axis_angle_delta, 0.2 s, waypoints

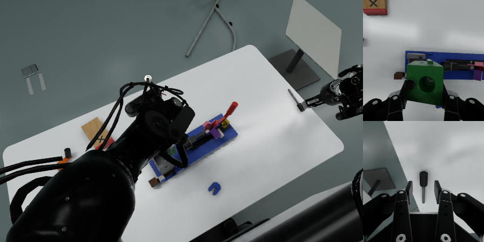R 327 -471 59, 25 -4 -97, 15 99 0, 40. L 381 100 206, 20 -5 -98, 14 -99 8, 49. Camera 136 167 847, 40 -20 -89, -45 -89 0

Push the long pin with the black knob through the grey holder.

right position: 0.0 0.0 0.0; rotation: -0.64 -0.65 0.40 0.1; gripper: 4.0
left position: 0.2 0.6 -0.6; rotation: 0.84 -0.47 -0.27 3.8; gripper: 0.7
